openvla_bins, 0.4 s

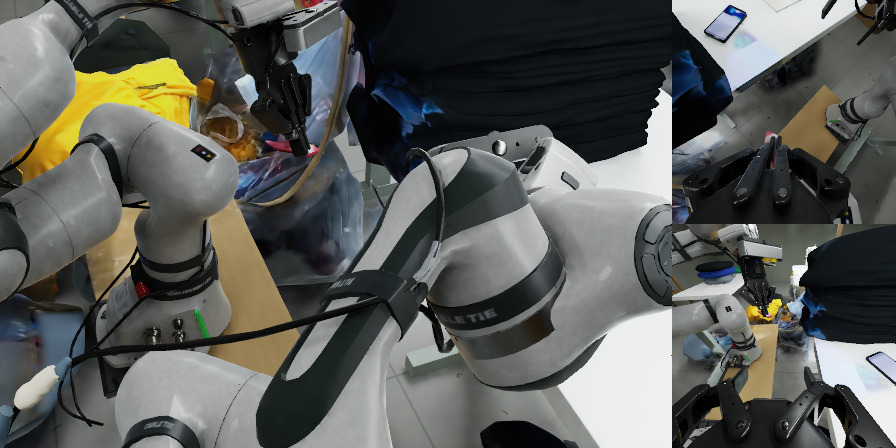R 102 0 812, -35 -6 93, 92 -21 33, 89. L -49 -107 982, 30 88 38, -41 48 -78, 7. Camera 1465, 0 -75 -67

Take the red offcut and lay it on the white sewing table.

119 121 134 134 113 111 255 151 145 98 131 165 139 0
